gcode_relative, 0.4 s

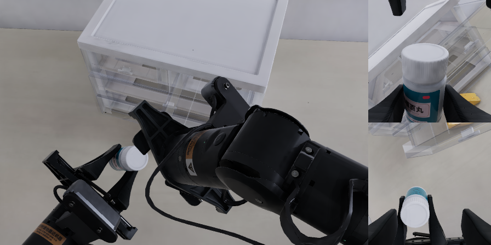R 221 33 273, 38 43 -82, -48 -66 -57, 61. L 241 98 217, 88 -46 -13, -43 -64 -63, 35. Camera 8 -7 706, 53 3 -85, 5 -100 0

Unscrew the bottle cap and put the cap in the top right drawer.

T1 G91 G1 X-1.9 Y3.8 Z7.2 A3.0 B1.4 C-1.0 S61.6
T2 G91 G1 X3.8 Y-3.5 Z0.5 A0.1 B0.0 C-0.1 S20.4
